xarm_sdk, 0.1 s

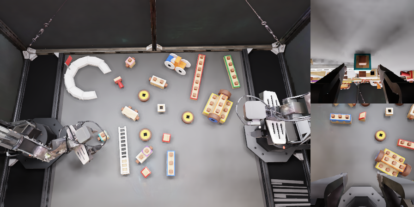R 2 -291 237, 0 42 -91, 100 0 0, 51. L 8 230 34, 35 -61 -71, 87 50 0, 55. Camera -146 0 925, 31 0 -95, -3 -100 -1
right.set_servo_cartesian([1.6, -291.2, 236.7, 180.0, -24.7, 89.8])
right.set_gripper_position(771)
left.set_servo_cartesian([7.6, 230.0, 34.2, -179.9, 45.1, 120.1])
left.set_gripper_position(838)

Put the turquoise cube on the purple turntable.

right.set_servo_cartesian([2.8, -288.8, 234.3, 179.8, -23.9, 89.4])
right.set_gripper_position(784)
left.set_servo_cartesian([10.1, 224.1, 30.4, -179.6, 45.3, 120.0])
left.set_gripper_position(846)
